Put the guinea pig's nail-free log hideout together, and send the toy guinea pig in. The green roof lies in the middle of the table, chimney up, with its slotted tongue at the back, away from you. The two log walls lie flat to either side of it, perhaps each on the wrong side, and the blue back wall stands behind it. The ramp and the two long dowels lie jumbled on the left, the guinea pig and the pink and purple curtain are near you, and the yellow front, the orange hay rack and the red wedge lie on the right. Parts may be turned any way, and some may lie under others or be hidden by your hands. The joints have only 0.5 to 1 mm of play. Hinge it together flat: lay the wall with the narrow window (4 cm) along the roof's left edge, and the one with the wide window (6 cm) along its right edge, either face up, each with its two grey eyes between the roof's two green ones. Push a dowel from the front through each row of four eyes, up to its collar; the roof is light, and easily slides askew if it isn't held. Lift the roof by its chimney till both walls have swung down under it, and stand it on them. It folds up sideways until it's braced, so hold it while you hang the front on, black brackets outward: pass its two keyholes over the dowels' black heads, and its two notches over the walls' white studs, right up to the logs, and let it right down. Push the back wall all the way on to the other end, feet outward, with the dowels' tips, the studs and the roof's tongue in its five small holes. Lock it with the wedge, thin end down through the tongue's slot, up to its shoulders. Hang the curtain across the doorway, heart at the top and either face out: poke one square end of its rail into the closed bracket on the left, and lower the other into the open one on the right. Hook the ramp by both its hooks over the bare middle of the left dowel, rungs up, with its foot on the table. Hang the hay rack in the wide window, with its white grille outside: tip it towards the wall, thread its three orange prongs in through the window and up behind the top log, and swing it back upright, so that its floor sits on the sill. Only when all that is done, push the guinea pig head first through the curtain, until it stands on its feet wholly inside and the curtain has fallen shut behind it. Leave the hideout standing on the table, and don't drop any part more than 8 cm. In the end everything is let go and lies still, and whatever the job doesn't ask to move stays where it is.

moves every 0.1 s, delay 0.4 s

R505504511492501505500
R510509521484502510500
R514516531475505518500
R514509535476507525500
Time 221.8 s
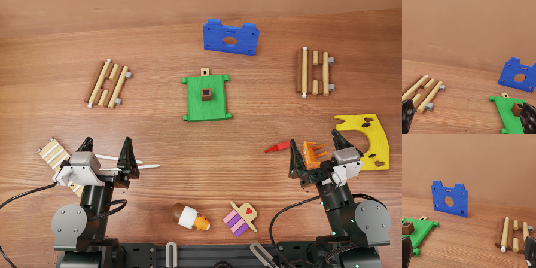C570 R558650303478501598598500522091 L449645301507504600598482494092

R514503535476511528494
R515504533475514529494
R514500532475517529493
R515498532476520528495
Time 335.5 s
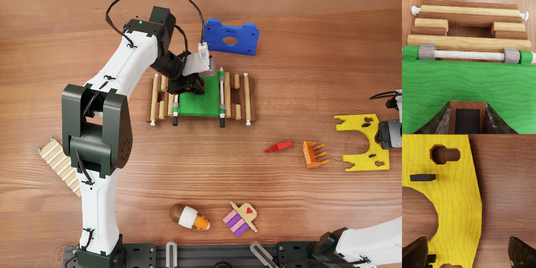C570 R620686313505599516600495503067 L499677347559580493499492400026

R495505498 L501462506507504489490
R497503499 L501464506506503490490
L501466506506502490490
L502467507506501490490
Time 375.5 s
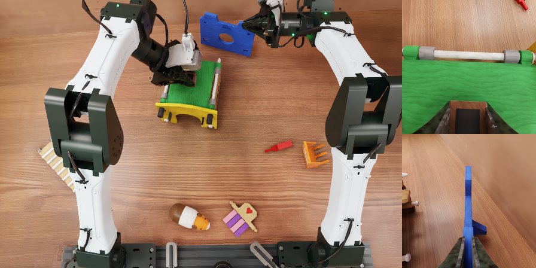C570 R525662385411536530532502595008 L494665347566575491485501401026

R484508495503493500493
R488514499503496500493
R491523498500497499493
R493528496498498499493
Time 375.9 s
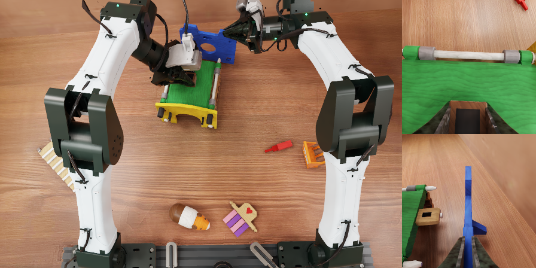C570 R512660378409536519522504598008 L494665347566575491485501401026

R495529496497498499493
R497529495496499499493
R498525494497499499493
R499524494496499499493
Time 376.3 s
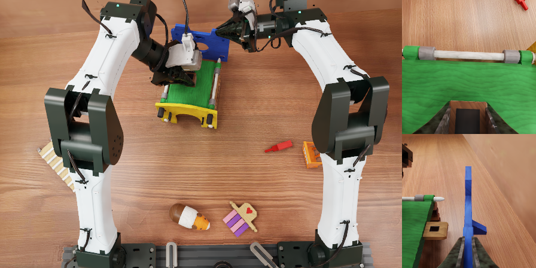C570 R508657377408534517517499599008 L494665347566575491485501401026

R499516494498500499493
R499508495501500499493
R499506495
R500500498
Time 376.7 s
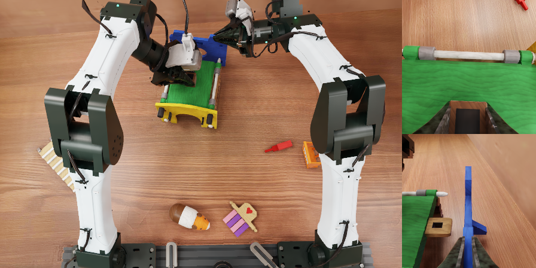C570 R507662375408535515516500599008 L494665347566575491485501401026

R501497500
hold
hold
hold
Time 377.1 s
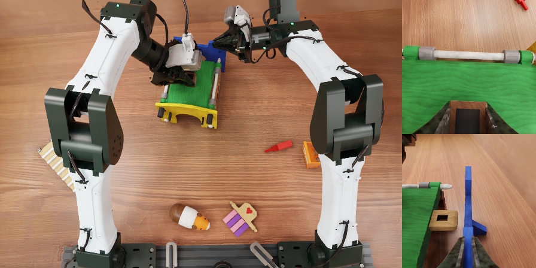C570 R506665374407535514516502599008 L494665347566575491485501401026

hold
hold
R501502501
hold
hold
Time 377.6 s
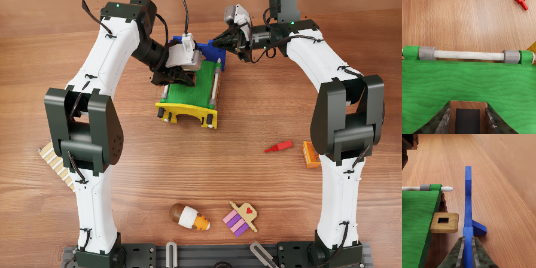C570 R506664374407535514516501599008 L494665347566575491485501401026

hold
hold
hold
R499501498
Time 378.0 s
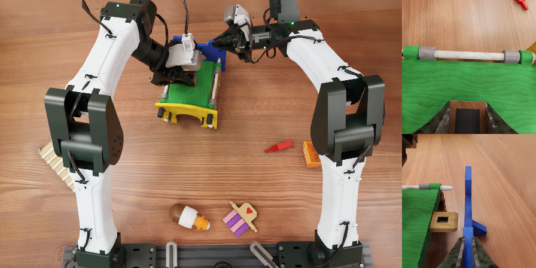C570 R507664374408536515516500599008 L494665347566575491485501401026

R499501497
R499501496
R499499497
R499499497
R499499497
R498499498
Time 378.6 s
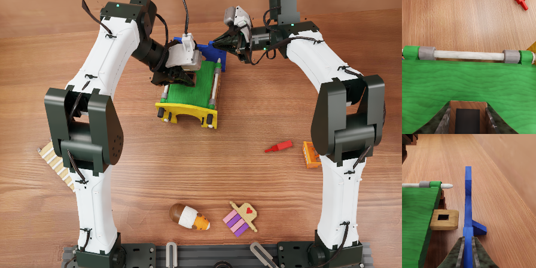C570 R507665373408536515516500599008 L494665347566575491485501401026

R498499499
R498499499
R498499499
R498499499
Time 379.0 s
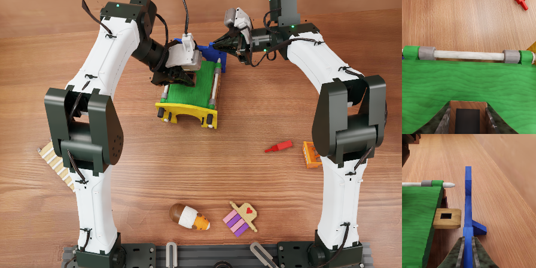C570 R507665372408536515516500599008 L494665347566575491485501401026

hold
hold
hold
hold
hold
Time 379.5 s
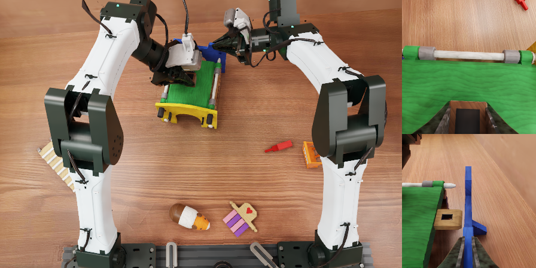C570 R506665372408536515516499599008 L494665347566575491485501401026

hold
R500500499
hold
R500500498
hold
R500500498
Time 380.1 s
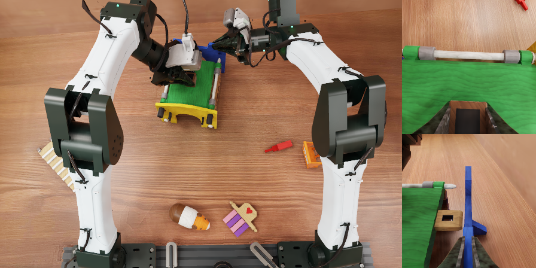C570 R506665372408536515516500599008 L494665347566575491485501401026

hold
R499500498
R499500497
R499500496
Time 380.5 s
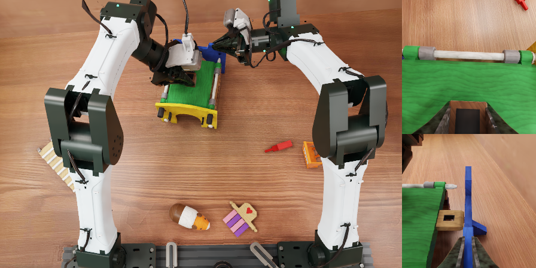C570 R506665372408536515516500599008 L494665347566575491485501401026

R499501496
R499501496
R499501496
R499500497
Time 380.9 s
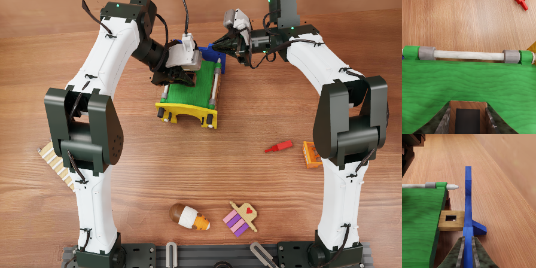C570 R506664371408536515516500599008 L494665347566575491485501401026

hold
hold
hold
R499501498
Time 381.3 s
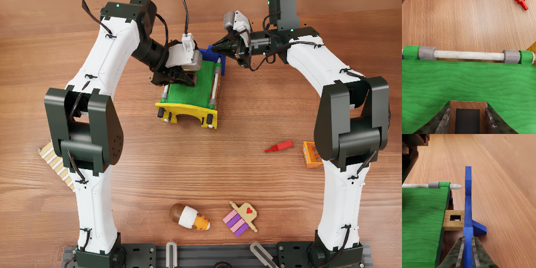C570 R506665370408536515516500599008 L494665347566575491485501401026

R499501498
R499500496
R499500495
R498500493
R498501493
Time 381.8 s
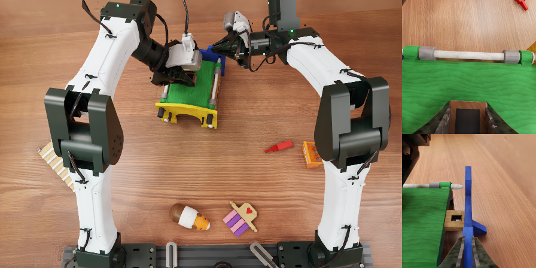C570 R506665370408536515516500599008 L494665347566575491485501401026

R499501493
R499500493
R499500493
R499500494
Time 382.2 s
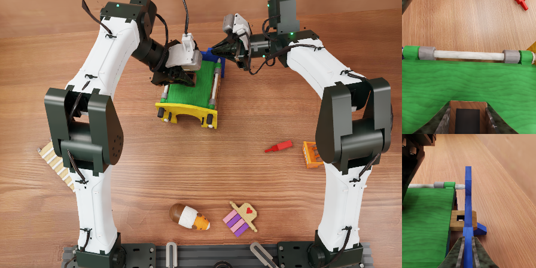C570 R506665368408536515516499599008 L494665347566575491485501401026

R499501495
R499500496
R499500497
R499500497
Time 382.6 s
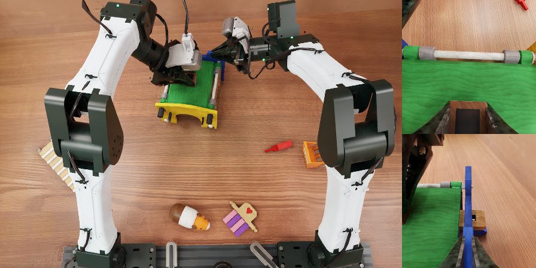C570 R505665366408536515516500599008 L494665347566575491485501401026

R499501498
hold
hold
hold
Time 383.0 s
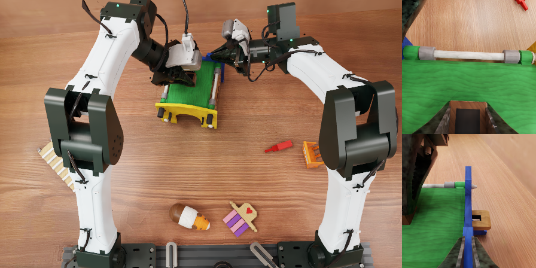C570 R505665364408536515516499599008 L494665347566575491485501401026

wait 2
R499500499499500500531 L500500500500500499535
R499500499499500500531 L500500500500500499535
R500501499499500500519 L500500500500500500526
R501504500 L498502500
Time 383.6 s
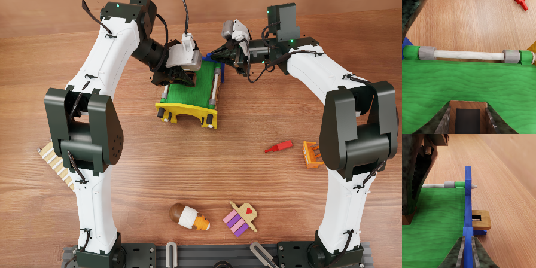C570 R505665364408536516516499599008 L494665347566575491485501401026

R502506501 L498502500
R502505501 L498502500
R506499502 L498497501501500501500
R510494504500501500500 L498491503502500501500
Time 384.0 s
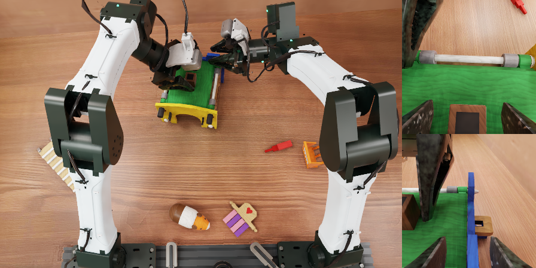C570 R504663363408535515516499599037 L494664346567573490485501401060

R519488502501501500500 L496485503
R526481500501501500500 L495478505503500501500
R537477495504502495500 L493473505504500501500
R542475490507502491500 L491472506504500501500
R543486480509502479500 L489474505503500501500
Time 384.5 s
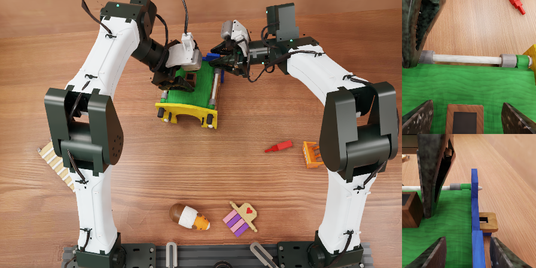C570 R505664362408537513515503599037 L494664346567573490485500401060

R543501473509502469500 L489476505
R541517469509500461500 L491490505
R541528470508498456500 L494502506
R542533471506496454500 L496509505
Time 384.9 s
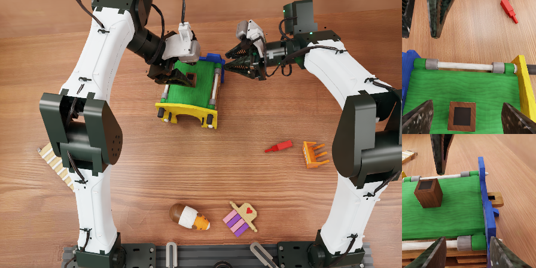C570 R515660356411543512518510598037 L493654345567574490486500401060

R540534471505494453500 L496509505
R539532471505491453500 L496508504
R541529471504490453500 L496508504
R542527471503488453500 L496507504
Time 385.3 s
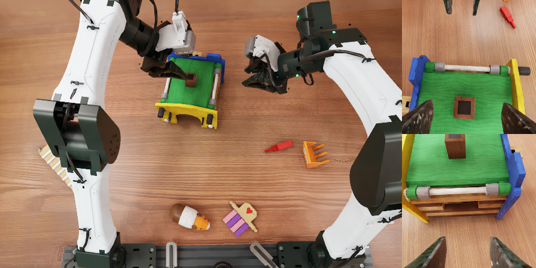C570 R527661344431571513520502598037 L492648346567574492486502401060

R542525471503487453500 L497505503
R542523471503485454500 L499502501
R543521472503485454500
R543517472503484456500
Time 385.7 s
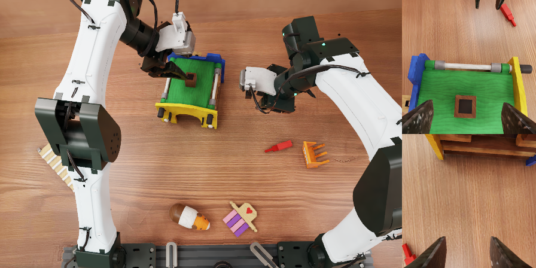C570 R535670331466594509509494599037 L491649346567574492485502401060

R542514472503484457500
R538511477503485463500
R534510481503487469500
R526513493503492479500
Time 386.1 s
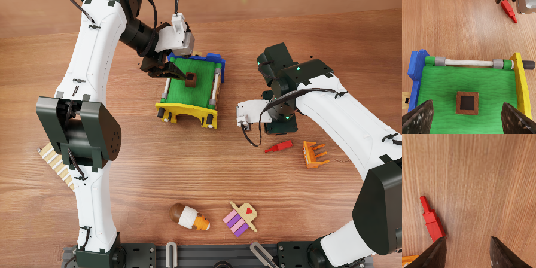C570 R543678320506600508491493599037 L490650347566574491485502401060

R517517501503495486500
R511512505502497491500
R509508502499497492500
R507506501498497493500
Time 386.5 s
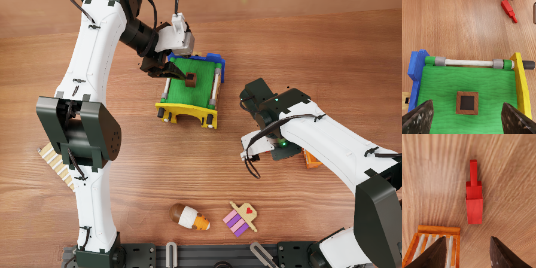C570 R552684309536593510475499597037 L490650347566574491485502401060

R506506501498497494500
R506506501498498494500
R506506501498498494500
R505504501498498495500
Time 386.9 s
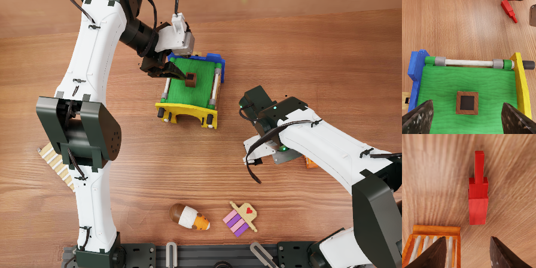C570 R554686309540591514474496597037 L490650347566574491485502401060

R503501501499498497500
hold
hold
hold
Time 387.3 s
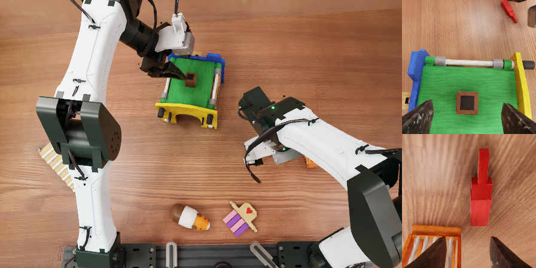C570 R555687309543589513473499596037 L490650347566574491485502401060

hold
R500503501
R500505502500501501500
R499510503
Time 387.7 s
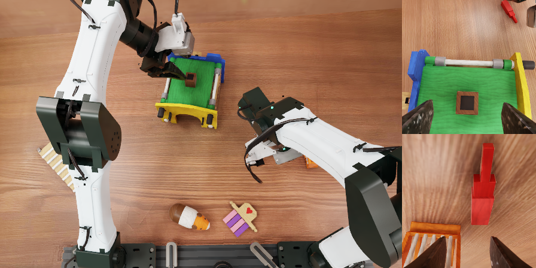C570 R555687310545588513472500596037 L490650347566574491485502401060

R499512503499501502500
R500512502
R500511500
R500511500
R500511499
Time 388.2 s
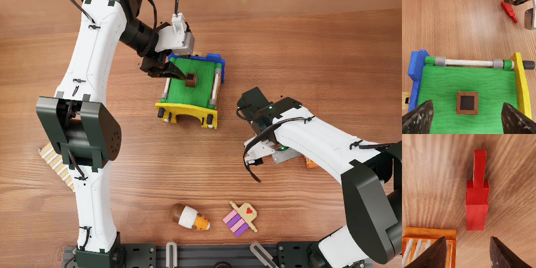C570 R555689311544589514471499596037 L490650347566574491485502401060

R499511499498500502500
R499509499
R500507498
R501504497
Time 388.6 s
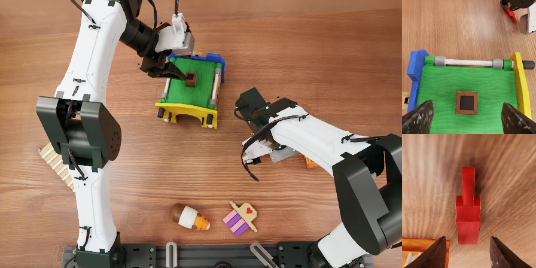C570 R554692312544589515471499596037 L490650347566574491485502401060

R501503497
R500503498
R500503498
R501503498
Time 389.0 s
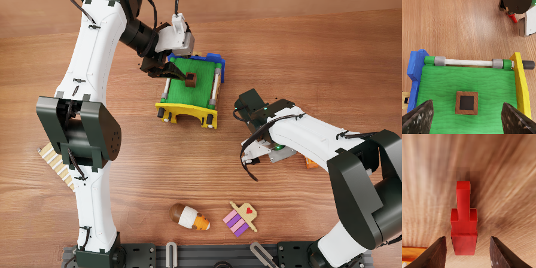C570 R554694313544589515470499595037 L490650347566574491485502401060

R501502499
hold
hold
hold
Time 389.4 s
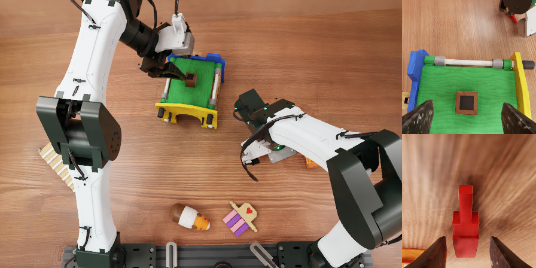C570 R553694312543589514470500595037 L490650347566574491485502401060

R501500500500500500463
R500500500501500500463
R500500500501500500485
R500500500500500500485
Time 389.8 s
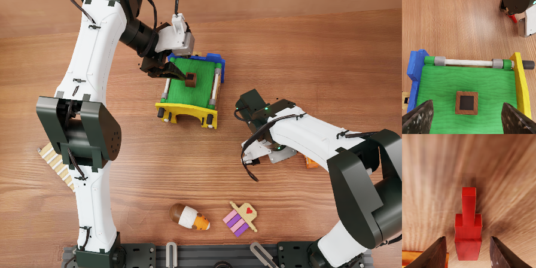C570 R554695312542590513471500596037 L490650347566574491485502401060

R500500500500500500485
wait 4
R493489511502497500490
R486479522504493499490
R485478535505483496490
R487482543505475492490
R496496534502477491490
R503505526501483492490
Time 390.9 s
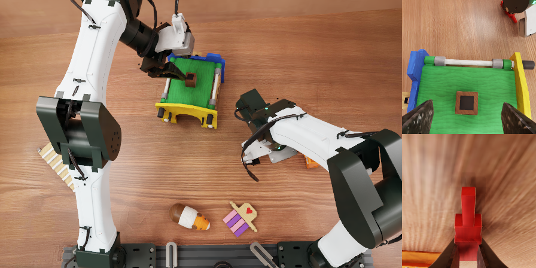C570 R553694313542590513470500595016 L490650347566574491485502401060

R504505517500490495490
R505502508499495496490
R504501503499497496490
R503500503500498497490
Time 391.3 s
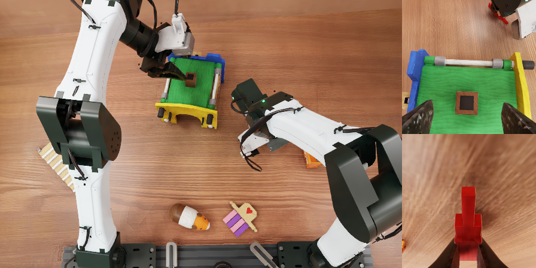C570 R551693322542587525453497588016 L490650347566574491485502401060

R502500503
R503499502
R503499501
R503499501
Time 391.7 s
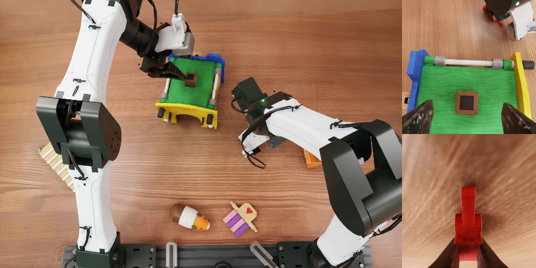C570 R551694325542587527448499585016 L490650347566574491485502401060

R503499501
R502499501
R502499501
hold
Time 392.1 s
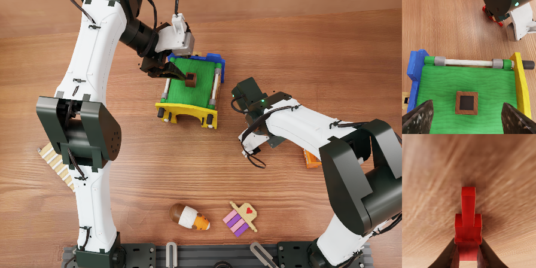C570 R551694325542587527447499585016 L490650347566574491485502401060

hold
hold
hold
R499499501500500500517
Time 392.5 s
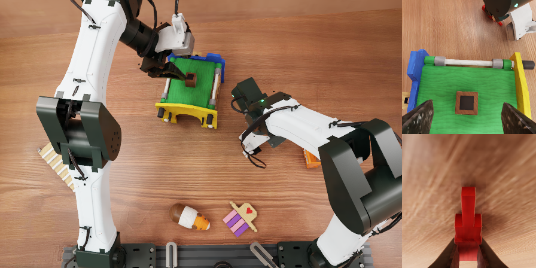C570 R551694325543586527447500585016 L490650347566574491485502401060

R499499501500500500517
R499499501501500500513
R499499502
hold
hold
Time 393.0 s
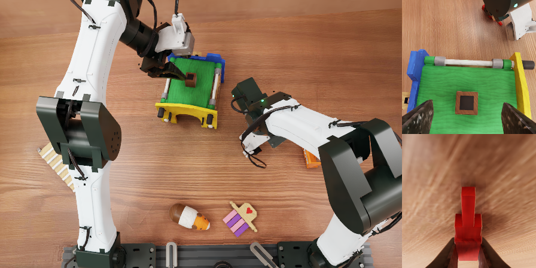C570 R552694325544586527447500585025 L490650347566574491485502401060

R496486504502500502500
R493472508504500503500
R492465509505506506500
R491461511506512509500
R491465511508524515500
R491471512510533519500
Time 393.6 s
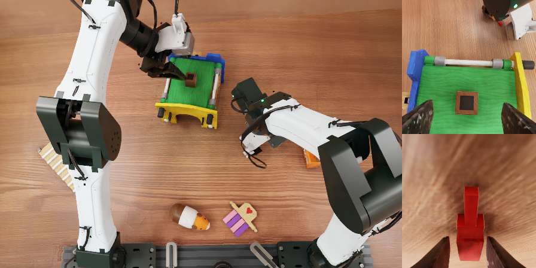C570 R552694325544586526447501585032 L490650347566574491485502401060

R491478512510540521500
R490484510509543522500
R490492507507544521500
R490496505505545520500
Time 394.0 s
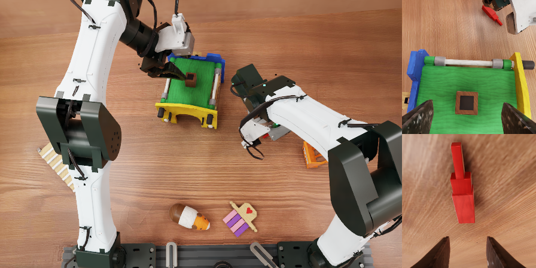C570 R551685327544587521458499591032 L490650347566574491485502401060

R490497504504546519500
R489497505504547518500
R490498504503547517500
R490498504502548516500
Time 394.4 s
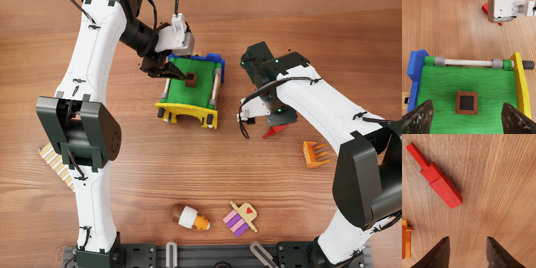C570 R551679329535593512498488599032 L490650347566574491485502401060

R490498503501548516505
R490498503500548515505
R490499502499548514500
R490499502498548513500
